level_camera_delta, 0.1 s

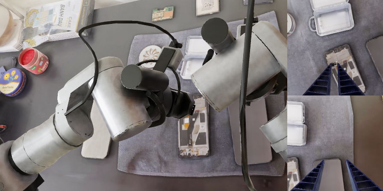R -1 657 267, 4 94 34, 99 0 -13, 54. L -168 660 255, 15 93 32, 91 0 -42, 15. Camera 709, -35 86 37, 93 37 0

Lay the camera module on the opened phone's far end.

R509499522500504500481 L507506504500502500485
